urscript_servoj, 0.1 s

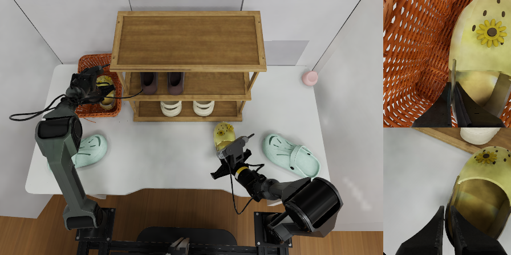R joints 38 93 -11 2 -34 3, 238 -122 77, 56 45 -70, 59 -81 -5, 7. L joints 5 126 -90 10 44 -29, 468 383 59, 19 13 -97, 50 -87 -2, 5. Camera -25 -31 1021, 37 2 -93, 4 -100 -1
servoj([0.6599, 1.6146, -0.1858, 0.0314, -0.5891, 0.0535]) # right
rq_move(237) # right
servoj([0.0828, 2.2037, -1.5626, 0.1659, 0.7684, -0.4994]) # left
rq_move(243) # left

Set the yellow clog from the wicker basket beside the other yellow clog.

servoj([0.6951, 1.7964, -0.2106, 0.0516, -0.7655, 0.0390]) # right
rq_move(255) # right
servoj([0.0810, 2.1329, -1.6323, 0.1390, 0.8797, -0.4734]) # left
rq_move(255) # left
